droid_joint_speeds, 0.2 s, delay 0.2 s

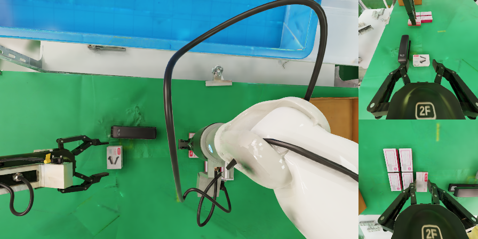R joints 111 -83 -97 46 -84 -79 -50, 388 -114 33, -14 3 -99, 4 100 2, 36. L joints -88 49 80 -28 45 81 32, 362 125 44, 0 -75 -67, -100 1 -1, 75. Camera 467 -11 679, -1 -9 -100, -2 -100 9

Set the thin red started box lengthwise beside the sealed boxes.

[-0.04, -0.01, 0.00, -0.07, 0.00, 0.02, -0.07, 0.49, 0.04, -0.03, -0.01, -0.12, 0.00, -0.10, -0.05, 0.28]
